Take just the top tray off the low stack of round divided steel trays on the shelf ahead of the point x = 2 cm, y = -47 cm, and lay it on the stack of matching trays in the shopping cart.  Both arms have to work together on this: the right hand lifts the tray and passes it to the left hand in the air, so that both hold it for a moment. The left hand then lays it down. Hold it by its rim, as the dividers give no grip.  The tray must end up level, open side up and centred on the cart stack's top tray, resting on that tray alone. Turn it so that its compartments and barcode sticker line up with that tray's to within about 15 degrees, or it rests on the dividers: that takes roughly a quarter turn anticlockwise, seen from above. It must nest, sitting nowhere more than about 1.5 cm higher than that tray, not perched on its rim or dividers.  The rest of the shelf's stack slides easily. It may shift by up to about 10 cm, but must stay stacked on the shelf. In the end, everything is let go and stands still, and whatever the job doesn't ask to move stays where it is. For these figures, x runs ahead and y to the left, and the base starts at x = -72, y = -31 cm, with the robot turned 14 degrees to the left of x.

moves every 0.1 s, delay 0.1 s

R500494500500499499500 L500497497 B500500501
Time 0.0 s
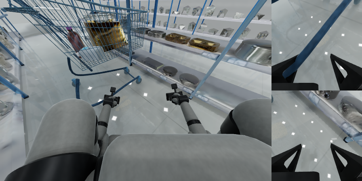C545 R588651385514565575598480499089e575601267 L445659382488569571598521496089e455602267

R500492498 L499494494
R501479497498496497500 L500487489
R501472495497494496500 L501485482
R501461496497493495500 L504480478
R501456496497492494500 L507476477
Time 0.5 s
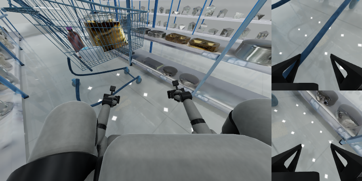C545 R588640385513565575597476504089e580599266 L447652379489569572598520496089e454603263

R501450498498491494494 L517473481
R502450497498492493494 L525472485e516507490
R502452496497492493494 L538470492e524507498
R501452497497492494500 L546468496
R502451497497492494500 L547465499
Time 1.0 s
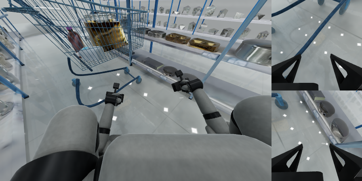C545 R588614383509567574592467519082e592591268 L460637371488570570598521495089e459606258

R502450497497492493500 L544463500
R504449497498492493495 L541459502501500499500e533500515
R503449498498492493495 L537457502501501498500e532497517
R503451497497493493495 L531451503501503495500
R505448497498493493500 L526448503500505494500
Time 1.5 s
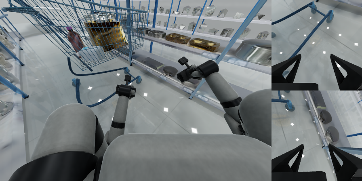C545 R588589382505569572585459534076e605574273 L482618370491571570598520493089e472605265

R503449497498493494500 L518442505501506493500
R504450497498493493500 L519441506503509491500
R502469497498496496500 L502460503500503497500
R502463498499495496495e510447496 L501459503501504498500
R501476498498497497495e507455495 L502473499497502498500
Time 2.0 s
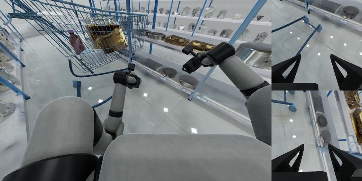C545 R588574381502571571576453545073e613558274 L492600372507569572598508482089e469601275

R507464499499497495500 L504461502500504497500
R506472500499498497500 L502470501498502498500
R505463499499496496500 L502459503501503497500
R503475499498497497500 L501470500498501498500
R505466498498496495500 L502461502501503497500
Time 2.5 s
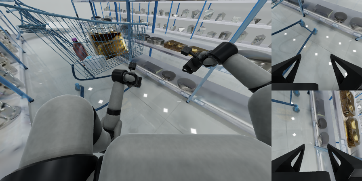C545 R587573380500572569570450551069e616552273 L495598372516569570597503475089e467599277

R504475499499498497500 L502470500498501499500
R506462500500497496495 L501460502501502498500
R504473500499497497495e504455496 L500469500497500500500
R505465498498496495500e505446496 L497460503502501499500
R506474499499498497500 L497470501499500500500
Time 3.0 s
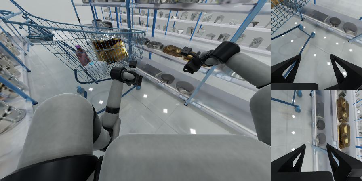C545 R587574380499574568563448558064e617546271 L497595373521568570596500471089e466598278

R506481501 L497482499496498501500
R504473500499498497500 L498470500499499500500
R504481498498498497500 L497472499498498501500
R506464499499496496500 L498459501502500500500
R506472500500498497500 L497468501500499500500
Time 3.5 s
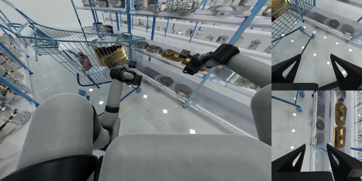C545 R587575379498575566558447562064e618543270 L497596373521569569596500471089e466598279

R506485500 L498480499497498501500
R504474499499497497495e501458498 L497469500500499500500
R502481498497497497495e501461498 L497473500498498501500
R507461500499497495500 L498459502502500500500
R506470501500498497500 L497468501498498501500
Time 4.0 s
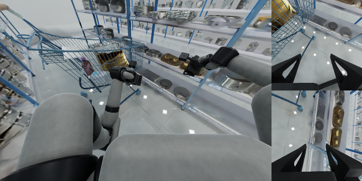C545 R587578378497576565552445566060e619540268 L497596374521569569596500471089e466598279

R505463499499496496500 L498458502502500499500
R504476499499497497500 L497469500500499500500
R505487499 L497482499496497501500
R505474499499498497500 L496469501500499501500
R505482497497498497500 L497472499498498501500
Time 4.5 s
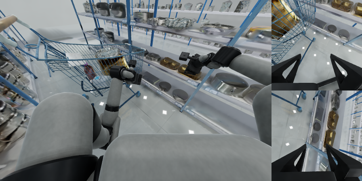C545 R588577379497576565546443568060e619537268 L496595375521569569596500471089e466597280

R505467499498496496495 L498458502502500500500
R504475499499497497495 L497469501500499500500
R506484500e500468499 L499481499497498501500
R506474500499498497500e500461499 L497468500500499500500
R505477499498498497500 L498472499498498500500
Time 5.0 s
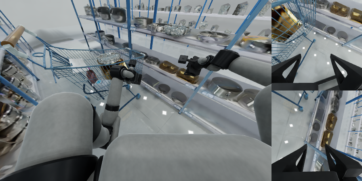C545 R587582378496578563539444573055e619536267 L496595375520569569596500471089e466597280

R506457502501496495500 L498459502502500500500
R505471500500498497500 L497469501498498501500
R506463499499497496500 L497459503501500500500
R504475499499497497500 L496469501499499500500
R505486499 L496482499496497501500
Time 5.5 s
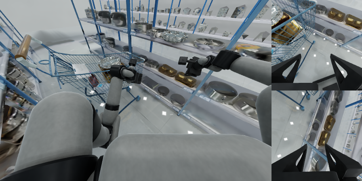C545 R588580377496579562532443575055e619533266 L497593375522568570595500470089e465597281

R505475498499498497495 L494469502499499501492
R505481498498498497495 L494473501497498501492
R506467498498496496500 L493458505502500500500
R504475499498497497500 L494468502498498501500
R506465499498496495500 L492460506501499500489
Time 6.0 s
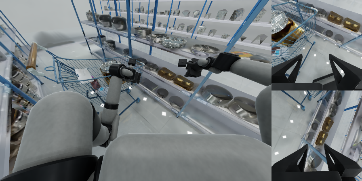C545 R588582377496579561525442578050e620533266 L496593377521569569596500471081e465596282

R504477498498498497500 L494469503497498501489
R504464499499496496500 L491459506501499500495
R505475499499497497500 L493470502497498501500
R507465499499496496495 L490460506501499501489
R506475499499498497495 L493469503497498501489
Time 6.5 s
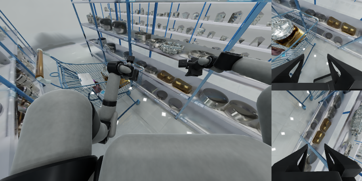C545 R588582376495581559516443580049e620531265 L494591379522568570595500470067e463594284

R506466498498497495500 L490459507501499500495
R505476498499498497500 L493471503499499500500
R505486500 L494482501497497502500
R505475499499497497500 L493471503498499501489
R505482497497497497500 L494474502498498500489
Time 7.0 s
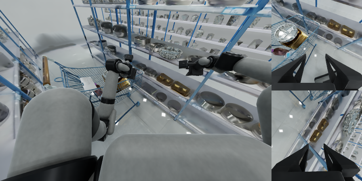C545 R589582376496581558509443581045e620530264 L491590381521570569596500471055e461592286

R505467498498496496500 L492457506501499500495
R505475499499498497500 L493469504499498501500
R505471499499497496495 L491465504499498501492
R505466498498496496495 L491460505498498501492
R505470498498497497500 L492464504498498501493
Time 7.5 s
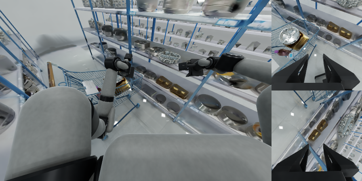C545 R588583375495583555500444583042e620530264 L490588383521570569596500471041e460590288

R507476500500499497500 L493470503
R506487500 L495484500
R504495499 L496493500
R504502499 L496499499
R504503499 L496501499
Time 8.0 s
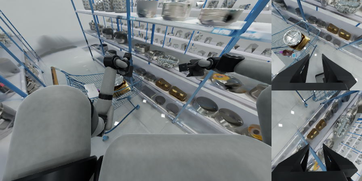C545 R589584375497583555496445583040e620530264 L488588384520570568596500472037e459589289

R503504499 L497502500
R503504499 L497501500
R503503500 L498501500
R502500501
hold
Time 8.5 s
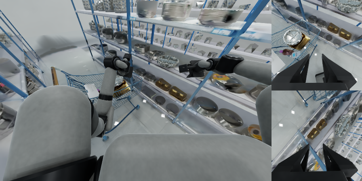C545 R590585375497584555496445584040e620530264 L488589384519571568596500472037e459589289

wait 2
B505500500
B510500500
B515500500
B518500500
B519499500
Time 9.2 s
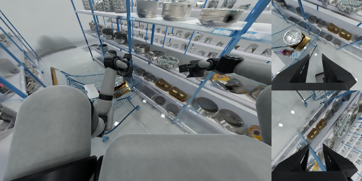C545 R590585375497584555496445583040e620530264 L488590384519571568596500472037e459589289

B519499500
B519499500
B519499500
B519499500
B519499500
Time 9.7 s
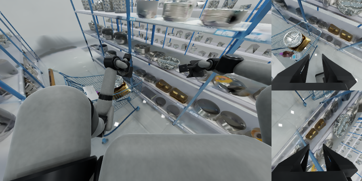C545 R590585375497584555496445583040e620530264 L488590384519571568596500472037e459589289

B519499500
B519499500
B519498500
B519498500
B519498500
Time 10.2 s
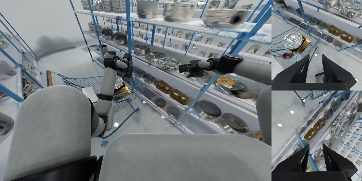C545 R590585375497584555496445583040e620530264 L488590384519571568596500472037e459589289

B519498500
B519499500
B519499500
B519499500
B519499500
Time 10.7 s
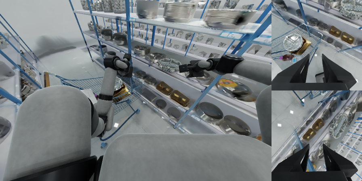C545 R590585375497584555496445583040e620530264 L488590384519571568596500472037e459589289

B519498500
B518498500
B518498500
B519498500
B519499500
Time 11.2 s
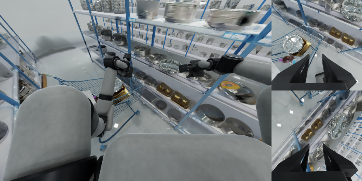C545 R590585375497584555496445583040e620530264 L488590384519571568596500472037e459589289

B519499500
B519499500
B519498500
B519498500
B519498500
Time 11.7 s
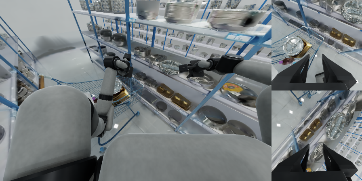C545 R590585375497584555496445583040e620530264 L488590384519571568596500472037e459589289

B519498500
B519499500
B519499500
B519499500
B519499500
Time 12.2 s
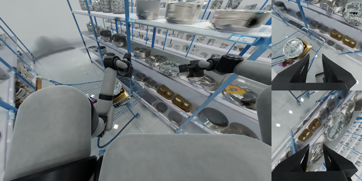C545 R590585375497584555496445583040e620530264 L488590384519571568596500473037e459589289

B519498500
B519498500
B519498500
B519498500
B519499500
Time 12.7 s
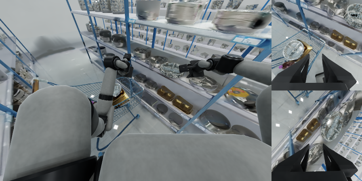C545 R590585375497584555496445583040e620530264 L488590384519571568596500473037e459589289

B519499500
B519499500
B519498500
B519498500
B519498500
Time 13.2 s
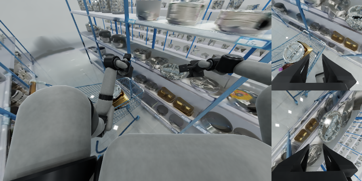C545 R590585375497584555496445583040e620530264 L488590384519571568596500473037e459589289

B519498500
B519499500
B519499500
B519499500
B519499500
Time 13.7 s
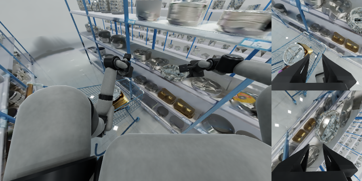C545 R590585375497584555496445583040e620530264 L488590384519571568596500473037e459589289

B519498500
B519498500
B519498500
B519498500
B519499500
